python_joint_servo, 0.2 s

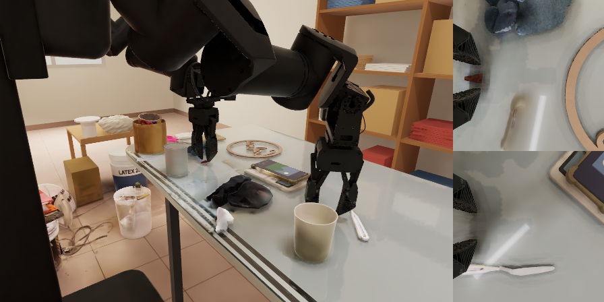R joints 3 -32 7 -95 34 51 67, 333 -405 14, 10 10 -99, 69 -72 0, 36. L joints -35 25 -73 -89 122 19 76, 303 31 13, 0 0 -100, 16 -99 0, 32. Camera -172 -722 340, 57 76 -32, 80 -60 1
right.servo_j([0.055, -0.566, 0.118, -1.652, 0.601, 0.897, 1.163])
right.gripper.move(0.036)
left.servo_j([-0.612, 0.440, -1.274, -1.546, 2.136, 0.334, 1.333])
left.gripper.move(0.032)

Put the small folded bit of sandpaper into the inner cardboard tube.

right.servo_j([0.051, -0.602, 0.111, -1.706, 0.607, 0.937, 1.219])
left.servo_j([-0.608, 0.438, -1.273, -1.544, 2.133, 0.325, 1.333])
left.gripper.move(0.020)
